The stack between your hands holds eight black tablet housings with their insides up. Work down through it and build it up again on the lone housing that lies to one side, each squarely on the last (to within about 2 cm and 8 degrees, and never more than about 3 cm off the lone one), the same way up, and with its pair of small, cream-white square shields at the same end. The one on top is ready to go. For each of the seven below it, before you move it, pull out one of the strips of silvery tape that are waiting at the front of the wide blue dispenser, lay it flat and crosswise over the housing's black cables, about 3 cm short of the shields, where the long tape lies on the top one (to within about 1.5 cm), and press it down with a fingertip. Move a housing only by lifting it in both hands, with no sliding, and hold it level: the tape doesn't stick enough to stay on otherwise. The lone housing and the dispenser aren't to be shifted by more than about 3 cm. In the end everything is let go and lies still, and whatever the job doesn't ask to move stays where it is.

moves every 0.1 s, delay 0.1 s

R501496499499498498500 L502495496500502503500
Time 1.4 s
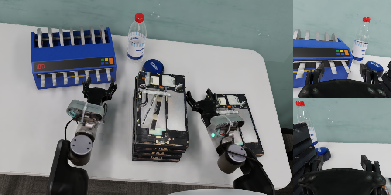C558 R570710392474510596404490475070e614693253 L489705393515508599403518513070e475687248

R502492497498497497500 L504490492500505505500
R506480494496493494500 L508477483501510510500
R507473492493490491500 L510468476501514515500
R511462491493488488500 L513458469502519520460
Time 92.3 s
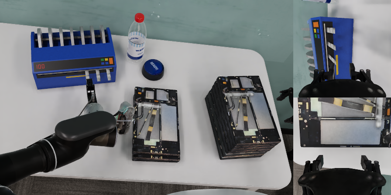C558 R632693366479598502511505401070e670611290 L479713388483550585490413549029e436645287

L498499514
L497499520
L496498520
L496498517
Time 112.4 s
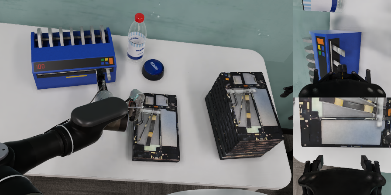C558 R632687366479598503512506401070e670611289 L486713400483550585490413549001e444647295

hold
L500501498
L500501493
L502500489
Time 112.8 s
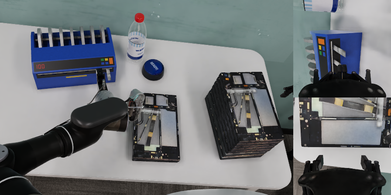C558 R632687366479598503512506401070e670611289 L486713399483550585490413549001e443648294

L504500477
L506500467
L509500459499503500500
L512498457499506500500
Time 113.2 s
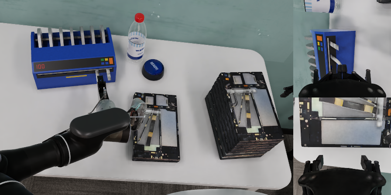C558 R632687366479598503512506401070e670611289 L488712387484550585490413549001e439647289

L514495466499514501500e479492477
L516494476499521501500e477484476
L514492486498527501500
L516489493499533501500
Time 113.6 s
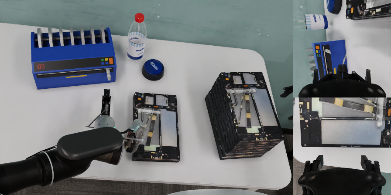C558 R632687366479598503512506401070e670611289 L496711376510552585506415552001e432641281

L513485498500533502500
L511487498500533503500
L512488501500533502500
L512491502500532502500
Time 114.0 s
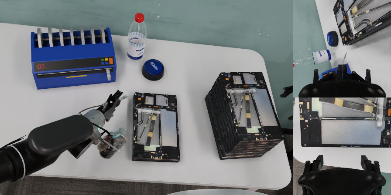C558 R632687366479598503512506401070e670611289 L504707374546554571530416545001e427632277

L516494505500531503500
L521498505500532503500
L524500507500533502500e524511537
L524503508500532502500e534513544
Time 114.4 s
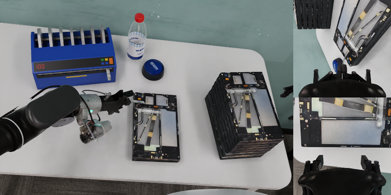C558 R632687366479598503512506401070e670611289 L513705373574556539550417525001e431631286

L523503510500529501500
L520504508500527502500
L512503508500518503500
L507503507500510502500
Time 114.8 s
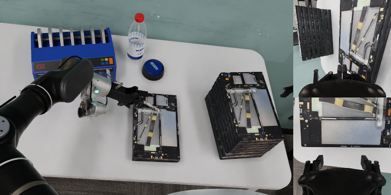C558 R632687366479598503512506401070e670611289 L524706375582557502557418501001e447634304

L501503504500504501500
L499502502
L498501501
hold
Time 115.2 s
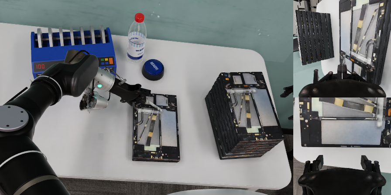C558 R632687366479598503512506401070e670611289 L525706376582557499557418500001e451634308

L499501500
L499501500
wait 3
R495500499 L499505500500501504500
R490500499 L498509500500501507500
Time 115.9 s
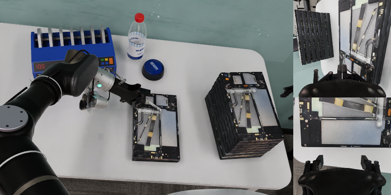C558 R632687366479598503512506401070e670611289 L524707376581558499558419499001e452634308

R480500498 L498515500500501513500
R472500496500501500500 L497521500500501518500
R467501495499502500500 L498520500501501521500
R465501494 L497520500501501523500
